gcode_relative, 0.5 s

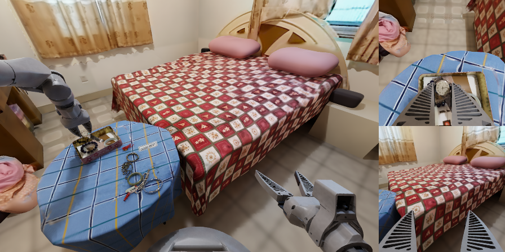R 338 -250 180, 93 2 -36, 0 -100 -4, 119. L 641 578 106, 32 27 -91, 66 -75 1, 38. Base. Camera 46 26 613, 79 1 -62, 1 -100 -1

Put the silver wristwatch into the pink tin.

T2 G91 G1 X-1.8 Y0.0 Z-48.4 A0.1 B0.1 C0.5 S30.5
